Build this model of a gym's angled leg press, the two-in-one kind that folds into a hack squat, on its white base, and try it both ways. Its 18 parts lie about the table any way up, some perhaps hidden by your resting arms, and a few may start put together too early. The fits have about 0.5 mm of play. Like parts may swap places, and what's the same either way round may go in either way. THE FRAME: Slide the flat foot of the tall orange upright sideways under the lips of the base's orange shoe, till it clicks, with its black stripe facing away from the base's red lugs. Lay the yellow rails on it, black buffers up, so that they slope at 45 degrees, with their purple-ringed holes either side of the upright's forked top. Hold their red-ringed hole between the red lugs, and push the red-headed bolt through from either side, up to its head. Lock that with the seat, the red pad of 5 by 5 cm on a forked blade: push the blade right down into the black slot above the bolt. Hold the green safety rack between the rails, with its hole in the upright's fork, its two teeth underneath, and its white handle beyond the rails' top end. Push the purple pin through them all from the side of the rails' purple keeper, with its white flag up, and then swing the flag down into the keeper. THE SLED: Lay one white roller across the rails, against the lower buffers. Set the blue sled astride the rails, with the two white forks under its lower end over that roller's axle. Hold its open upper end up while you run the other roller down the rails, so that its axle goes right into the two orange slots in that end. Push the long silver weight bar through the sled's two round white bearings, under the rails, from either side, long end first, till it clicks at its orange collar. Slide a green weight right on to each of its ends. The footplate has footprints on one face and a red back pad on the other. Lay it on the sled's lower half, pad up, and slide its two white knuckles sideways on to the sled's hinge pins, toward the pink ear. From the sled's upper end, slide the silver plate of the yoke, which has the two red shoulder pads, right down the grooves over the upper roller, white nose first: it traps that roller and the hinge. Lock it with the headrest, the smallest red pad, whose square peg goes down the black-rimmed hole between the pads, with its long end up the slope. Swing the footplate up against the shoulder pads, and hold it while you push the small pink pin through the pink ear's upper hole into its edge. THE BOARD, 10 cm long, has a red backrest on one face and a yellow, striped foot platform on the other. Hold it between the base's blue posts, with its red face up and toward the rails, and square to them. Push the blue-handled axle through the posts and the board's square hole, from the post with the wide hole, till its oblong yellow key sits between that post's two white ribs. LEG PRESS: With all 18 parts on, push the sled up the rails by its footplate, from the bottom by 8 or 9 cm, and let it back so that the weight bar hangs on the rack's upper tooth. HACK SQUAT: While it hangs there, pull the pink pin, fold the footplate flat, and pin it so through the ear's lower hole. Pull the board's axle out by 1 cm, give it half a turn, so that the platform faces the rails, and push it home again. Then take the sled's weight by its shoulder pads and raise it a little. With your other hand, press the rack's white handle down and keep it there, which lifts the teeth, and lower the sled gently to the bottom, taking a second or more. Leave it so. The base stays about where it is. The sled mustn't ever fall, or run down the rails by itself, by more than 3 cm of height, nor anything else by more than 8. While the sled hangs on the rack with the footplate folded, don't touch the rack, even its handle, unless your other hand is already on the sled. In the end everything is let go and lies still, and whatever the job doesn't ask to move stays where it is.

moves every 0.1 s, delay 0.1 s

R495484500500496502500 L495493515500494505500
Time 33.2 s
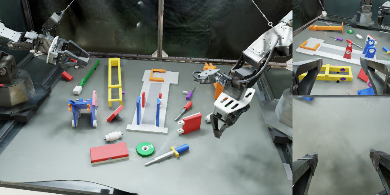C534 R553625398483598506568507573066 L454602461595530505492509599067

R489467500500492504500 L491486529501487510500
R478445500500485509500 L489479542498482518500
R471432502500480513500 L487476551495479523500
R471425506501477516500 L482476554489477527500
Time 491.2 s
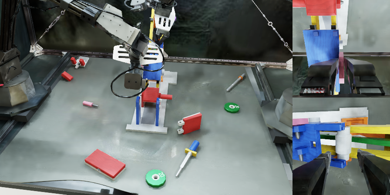C534 R511595480477592530514472595033 L498608465510570570599499486008

R498489500
R498489499
R499489499
R498489500
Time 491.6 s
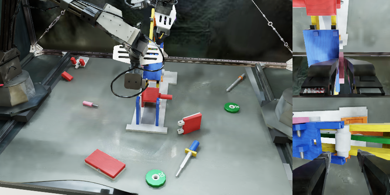C534 R511593479477592530514472595033 L498608465510570570599499486008

R498490499
R498490499
R498489499
R498490500
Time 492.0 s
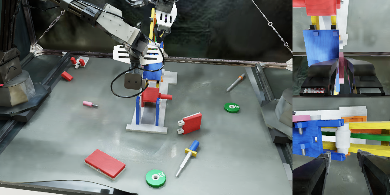C534 R512591479476592530514472595033 L498608465510570570599499486008

R498492501 L500500500500500500527
R498494502 L500500499500500500527
R497495501 L501499499500500500519
R497495501 L502499499
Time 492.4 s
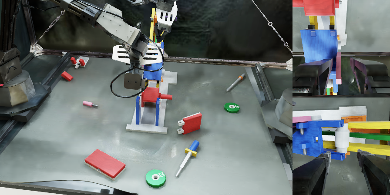C534 R512590478476592530514472595033 L498608465509571570599500487031

R497495502 L502499499
R498495502 L502499499
R497495501 L502499499
R497495501 L502499499
R497495502 L502499499
R497495502 L502499499
R497495502 L502499499
R497495501 L502499499
R497495501 L502499499
R498497501
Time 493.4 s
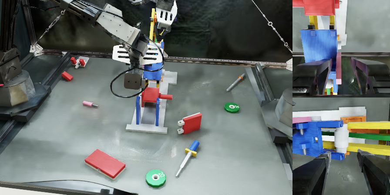C534 R512590479476592530514472595033 L498608465509571570599500487032

R498497500
R498497500
R499499501
hold
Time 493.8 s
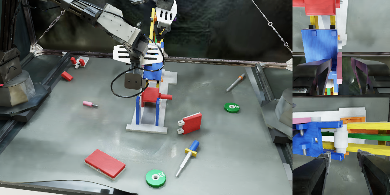C534 R512589479476592530514472595033 L498608465509571570599500487032

hold
L500496495
L499493491
L498488486
L498485481
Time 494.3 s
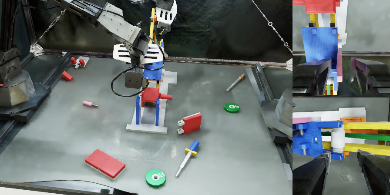C534 R512589479476592530514472595033 L498606465508570571599500488033

L498482476
L498479473
L498485480
L499491487
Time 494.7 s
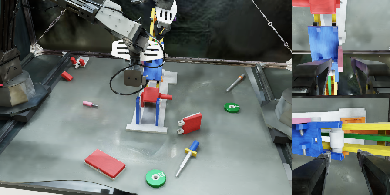C534 R511589479475592531514472595033 L498602460508570571599501488033

L499495492
L499496493
L499496494
L499496493
L499496494
L499496494
L499496494
L499496494
L499496494
L499496494
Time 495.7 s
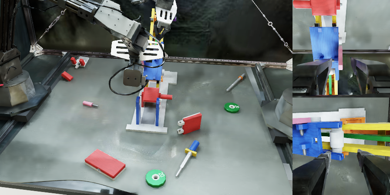C534 R511589479475592531514472595033 L497601458508570571599501488033

L499496495
L499496498
L500497499
L500498499
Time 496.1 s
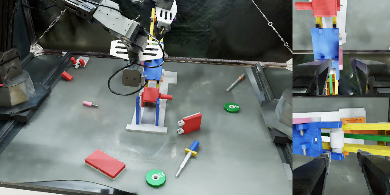C534 R511589479475592531514472595033 L497601457509570570599500487033

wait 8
R513497508497509500500
R526494515494518500500
R545502529491531501500
R556508538490539503500
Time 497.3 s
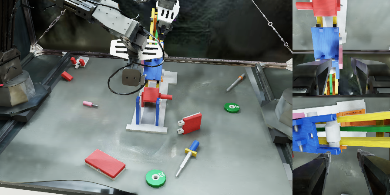C534 R516589481480593529526476594033 L497600457509570570599500487033

R565519539489543503500
R568525535489544503500
R569528528489544503500
R569529524490545504500
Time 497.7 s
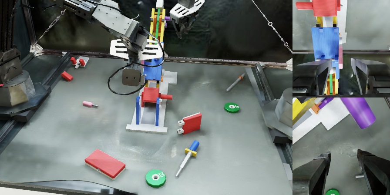C534 R537596495490596525572489569033 L497600457509570570599500487033

R571531518490546504500
R572532513491547504500
R572534506491548504500
R571536501491548503500
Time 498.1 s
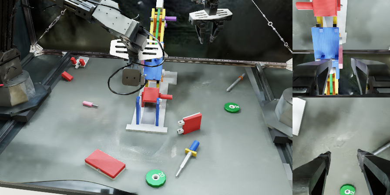C534 R562606501498598518598499517033 L497600457509570570599500487033

R569538494491548503500
R569540489491549503500
R558541485492542503500
R547543483493535502500
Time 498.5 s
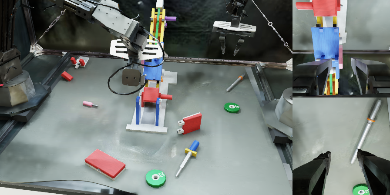C534 R585619500501600508591502458033 L497600457509570570599500487033

R528538486496521501500
R515535490497510500500
R506523492497503499500
R504513493497502499500
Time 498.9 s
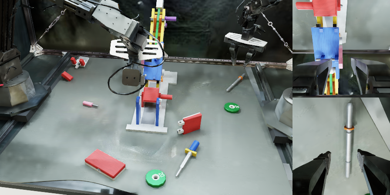C534 R594630498500600505578503437033 L497600457509570570599500487033

R505508493497501499500
R505507493
R504506494
R504506493
R504505493
R504505493
R504505493
R504505493
R504505493
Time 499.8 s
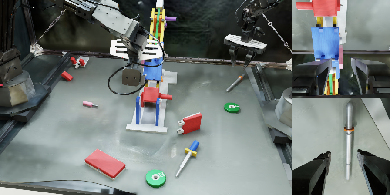C534 R594631498501600504577502437033 L497600457509570570599500487033

R504504495
R503503497
R502502498
R502502499
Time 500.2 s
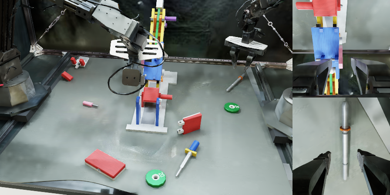C534 R595632496501600503577501436033 L497600457509570570599500487033

R501502499
R501501499
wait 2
R501503499
R501505500
R501506500
R500506500
R500506500
R500505501
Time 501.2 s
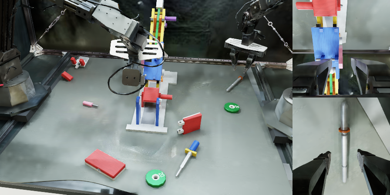C534 R595634496501600502577501436033 L497600457509570570599500487033

R500506500
R501506500
R501506500
R501506500
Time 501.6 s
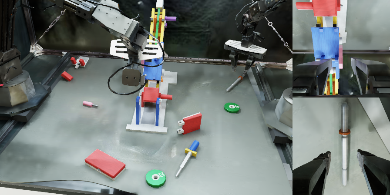C534 R595636496501600502577501436033 L497600457509570570599500487033

R500506500
R500506500
R500506500
R500506500
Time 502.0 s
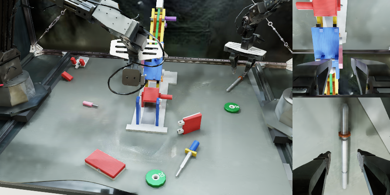C534 R595638496501600502577501436033 L497600457509570570599500487033

R500506500
R500506500
R500506501
R500506500
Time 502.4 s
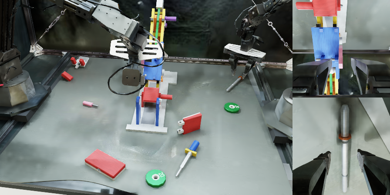C534 R595640496501600502577501436033 L497600457509570570599500487033

R501506500
R501506500
R500506500
R500506500
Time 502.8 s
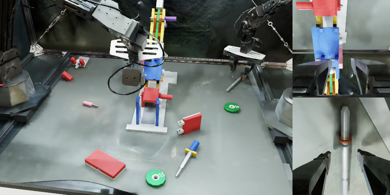C534 R595642496501600502577501436033 L497600457509570570599500487033

R501506500
R500505500
R500505500
R500505500
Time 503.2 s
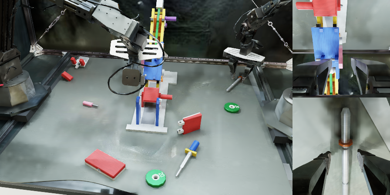C534 R595644496501600502577501436033 L497600457509570570599500487033

R500505500
R500504499
R500500500
hold
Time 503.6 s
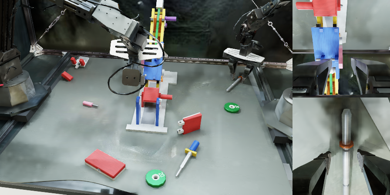C534 R595644496501600503577501436032 L497600457509570570599500487033

hold
R500499500
R500498500
R500497500
R499497501
R499497501
R499497502
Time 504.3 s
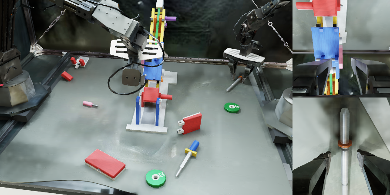C534 R595644496501600502577500436032 L497600457509570570599500487033

R499497502501500500468
R499497502501500500468
R499497503501500501482
R499497503501500501492
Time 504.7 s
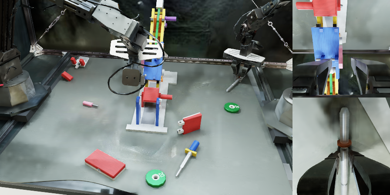C534 R595644496502600501577500436009 L497600457509570570599500487033

R499497503501500500492
R499497503501500500492
R498497503
R498497503
R498497503
R498497503
R498497503
R498497503
R498497503
R499497503
R499498503
R499499502
R499499502
R499499502
R499499502
R499499502
R499499502
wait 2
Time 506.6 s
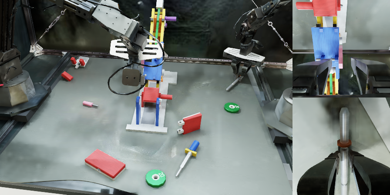C534 R595644496501600502577500436009 L497600457509570570599500487033

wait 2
R499491500 L500485493502502499495
R499483501 L500470486503504498495
R494472499501495501492 L499448484509512495500
R489465498502491502492 L498434488513519491500
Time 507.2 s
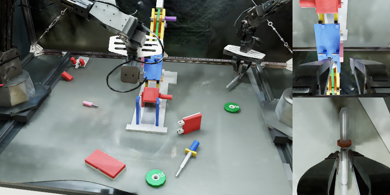C534 R595640497501600503577501436009 L497594454513568572599499483029

R473457491505476503492 L498436496518527488500
R460451485507464505492 L497446503521532488500
R447450479509453506492 L498461503522535490500
R443452476511449507492 L497472500522536492500
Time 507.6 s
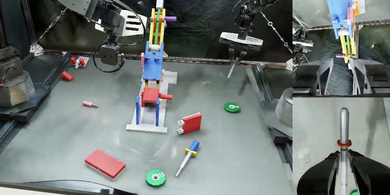C534 R585624494495599509593508465009 L497572452547549574587492451029

R439455478512449507492 L497484497521537494500
R436457482512451507492 L498492495520539495500
R434457486512454506492 L499501499516538497500
R433457486512457506492 L499509504513535500500
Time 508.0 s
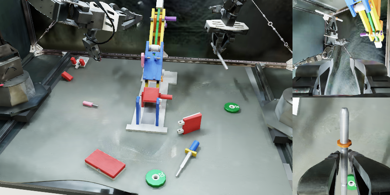C534 R564608488478596516594517529009 L496563450581527552554500416029

R433459484512459506492 L498514513509529502500
R432461483512460506492 L496517516506525504500
R433462479512462506492 L494515522502521505500
R434462477512463506492 L492513525500518506500
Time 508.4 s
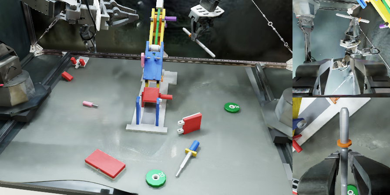C534 R540593483463591516565514575009 L494564454595522521520507402029

R436463472511465506492 L490509529498514505500
R439465471511467507492 L488506531496511504500
R450471474509473506492 L485504529495511504500
R460478477507479505492 L483504528495511504500
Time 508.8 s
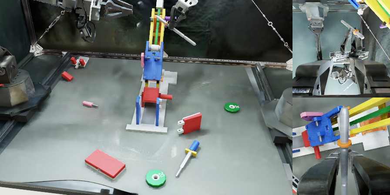C534 R519580474450586510527504596009 L490563464597525503502506400029

R477488487504488503492 L492507524495511504500
R489496493501495501492 L502507520496512503500
R495500497 L517513510496508503500
R497500498 L528518504496504503500
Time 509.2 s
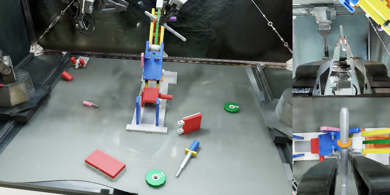C534 R512576470447584508513500599009 L487563471595528489488503401029

R497500498 L523515500497501502500
R497501498 L514511500497500502500
R497501498 L507507503497499502500
R497501498 L505507504498499502500
